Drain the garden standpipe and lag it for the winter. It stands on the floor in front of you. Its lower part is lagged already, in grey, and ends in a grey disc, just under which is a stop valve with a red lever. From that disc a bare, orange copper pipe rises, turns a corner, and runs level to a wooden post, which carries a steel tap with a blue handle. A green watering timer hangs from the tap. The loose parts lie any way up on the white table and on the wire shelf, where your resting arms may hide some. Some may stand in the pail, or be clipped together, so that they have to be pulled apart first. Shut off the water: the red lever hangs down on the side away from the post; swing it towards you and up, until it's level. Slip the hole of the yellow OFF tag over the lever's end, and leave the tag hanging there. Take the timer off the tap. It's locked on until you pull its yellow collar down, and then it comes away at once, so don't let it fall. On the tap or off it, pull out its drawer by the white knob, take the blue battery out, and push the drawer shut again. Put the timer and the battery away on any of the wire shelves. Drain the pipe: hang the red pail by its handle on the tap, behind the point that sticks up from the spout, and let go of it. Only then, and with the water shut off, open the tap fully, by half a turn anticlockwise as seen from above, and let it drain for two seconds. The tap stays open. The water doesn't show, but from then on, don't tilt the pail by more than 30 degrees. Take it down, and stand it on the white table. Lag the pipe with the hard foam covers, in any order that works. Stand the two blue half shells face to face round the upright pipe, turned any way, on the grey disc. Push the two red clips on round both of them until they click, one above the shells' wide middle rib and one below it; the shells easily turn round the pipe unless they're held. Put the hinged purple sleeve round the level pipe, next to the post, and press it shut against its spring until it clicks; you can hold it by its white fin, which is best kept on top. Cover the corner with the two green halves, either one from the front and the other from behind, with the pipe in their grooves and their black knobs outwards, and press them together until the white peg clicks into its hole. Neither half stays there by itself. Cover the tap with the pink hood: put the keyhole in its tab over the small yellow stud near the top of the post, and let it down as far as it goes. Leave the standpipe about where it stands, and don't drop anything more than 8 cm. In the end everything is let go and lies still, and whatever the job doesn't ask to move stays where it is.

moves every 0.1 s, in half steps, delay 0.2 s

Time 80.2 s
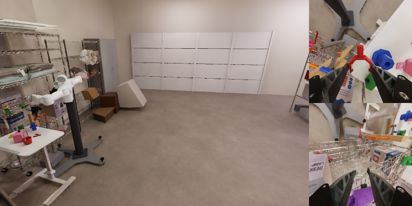C520 R084709860466579450485443420030e175645930 L110728731492600497533500406055e184653696

R527532444474498489500e478492503 L497512567497482486490e423482523
R529534445474496489500 L496512563497482486490
R530534447474498489500 L498514563496482488490
R528534446474500489500 L498516563495482490490
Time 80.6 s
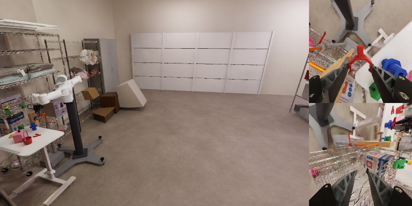C520 R090715847473570434482429432030e172645930 L110730745503600495545494411055e170652700

R530534447474500490500 L499518566495482490490e432484541
R532534448474498490500 L499516566495482490490e430476545
R533534450474498489500 L495516560492482493490
R531534450474498490500 L496518563492480493490
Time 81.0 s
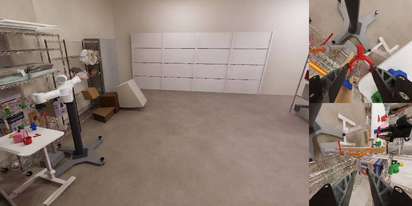C520 R096721836478557421477418447030e165647931 L110733759511599493557488419055e156652708

R533536450474500490500 L498520563492480493490
R535536451474500490500 L496520563491480495490e441484563
R537534452474498490500 L496522563491480495490e443478569
R537534452474498490500 L489520558488478498490
